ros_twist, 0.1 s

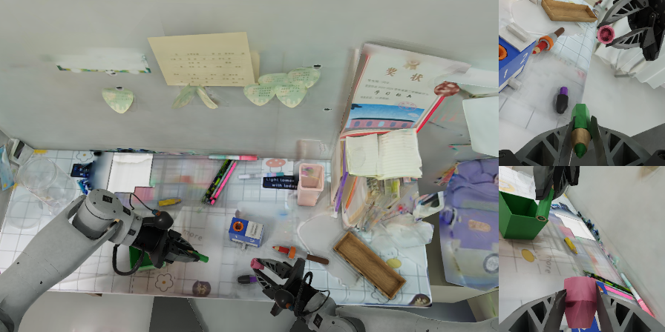R 280 -32 164, 59 75 -30, 76 -39 52, 23. L 295 117 165, -19 -80 -56, -84 -16 51, 15. Camera 66 -32 1227, 41 2 -91, 4 -100 -1

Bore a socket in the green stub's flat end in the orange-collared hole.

right_twist: {linear: {x: 0.000, y: 0.000, z: 0.000}, angular: {x: -1.21, y: -1.62, z: 0.62}}
right_gripper: {position: 0.008}
left_twist: {linear: {x: 0.000, y: 0.000, z: 0.000}, angular: {x: 0.00, y: 0.00, z: 0.00}}
left_gripper: {position: 0.000}
